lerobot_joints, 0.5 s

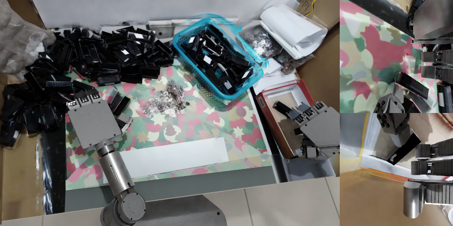R joints -118 90 -93 131 35 -31 104, 415 -435 51, 17 -41 -90, -98 0 -18, 17, tips -59 -76 128, -63 -103 127, -35 -108 116, -6 -90 64. L joints -88 -111 -76 58 -43 53 -114, 510 209 25, 14 -2 -99, 68 73 9, 52, tips -59 80 131, -66 139 126, -44 164 129, -11 105 34. Camera 276 105 655, 34 -17 -92, -12 -98 13
{"right_j1.pos": -118.2, "right_j2.pos": 89.6, "right_j3.pos": -92.8, "right_j4.pos": 131.1, "right_j5.pos": 35.0, "right_j6.pos": -31.3, "right_j7.pos": 103.9, "right_grip.pos": 14, "right_thumb_x.pos": -59.4, "right_thumb_y.pos": -76.2, "right_thumb_z.pos": 128.1, "right_index_x.pos": -63.3, "right_index_y.pos": -102.9, "right_index_z.pos": 126.8, "right_middle_x.pos": -34.9, "right_middle_y.pos": -108.0, "right_middle_z.pos": 115.7, "right_ring_x.pos": -5.6, "right_ring_y.pos": -90.2, "right_ring_z.pos": 64.1, "left_j1.pos": -88.2, "left_j2.pos": -110.7, "left_j3.pos": -75.7, "left_j4.pos": 58.2, "left_j5.pos": -43.3, "left_j6.pos": 52.6, "left_j7.pos": -114.0, "left_grip.pos": 40, "left_thumb_x.pos": -58.9, "left_thumb_y.pos": 80.4, "left_thumb_z.pos": 130.7, "left_index_x.pos": -66.2, "left_index_y.pos": 139.1, "left_index_z.pos": 125.9, "left_middle_x.pos": -43.6, "left_middle_y.pos": 164.2, "left_middle_z.pos": 129.3, "left_ring_x.pos": -10.6, "left_ring_y.pos": 104.7, "left_ring_z.pos": 33.6}

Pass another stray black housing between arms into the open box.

{"right_j1.pos": -118.6, "right_j2.pos": 89.2, "right_j3.pos": -92.9, "right_j4.pos": 130.4, "right_j5.pos": 35.7, "right_j6.pos": -30.3, "right_j7.pos": 103.2, "right_grip.pos": 30, "right_thumb_x.pos": -59.0, "right_thumb_y.pos": -68.7, "right_thumb_z.pos": 134.6, "right_index_x.pos": -65.9, "right_index_y.pos": -108.5, "right_index_z.pos": 131.3, "right_middle_x.pos": -41.8, "right_middle_y.pos": -125.8, "right_middle_z.pos": 130.4, "right_ring_x.pos": -5.6, "right_ring_y.pos": -90.1, "right_ring_z.pos": 63.9, "left_j1.pos": -90.0, "left_j2.pos": -110.5, "left_j3.pos": -76.5, "left_j4.pos": 53.4, "left_j5.pos": -42.0, "left_j6.pos": 55.0, "left_j7.pos": -116.5, "left_grip.pos": 12, "left_thumb_x.pos": -56.7, "left_thumb_y.pos": 94.6, "left_thumb_z.pos": 115.4, "left_index_x.pos": -58.5, "left_index_y.pos": 120.0, "left_index_z.pos": 116.8, "left_middle_x.pos": -30.6, "left_middle_y.pos": 132.0, "left_middle_z.pos": 118.9, "left_ring_x.pos": -10.8, "left_ring_y.pos": 104.8, "left_ring_z.pos": 33.1}
